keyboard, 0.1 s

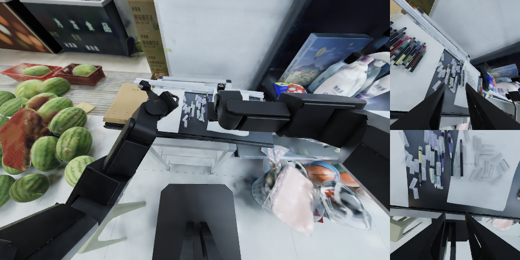R 100 424 295, 0 96 30, 100 1 -1, 38. L -87 377 348, 36 49 79, 72 -69 10, 39. Base. Camera 531, 1 88 48, 100 -1 0

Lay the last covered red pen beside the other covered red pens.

esc
